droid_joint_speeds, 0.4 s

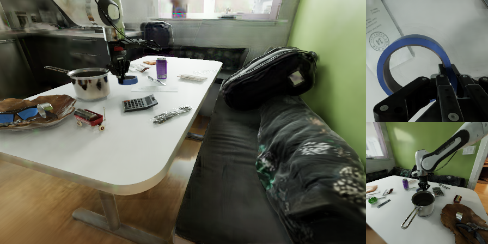R joints 2 55 24 -73 -24 124 -77, 702 234 69, -1 -3 -100, -96 -29 1, 11. Camera 266 -514 324, 66 56 -50, 65 -76 3

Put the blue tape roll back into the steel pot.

[-0.03, -0.34, 0.15, -0.03, 0.12, -0.45, -0.07, 0.99]
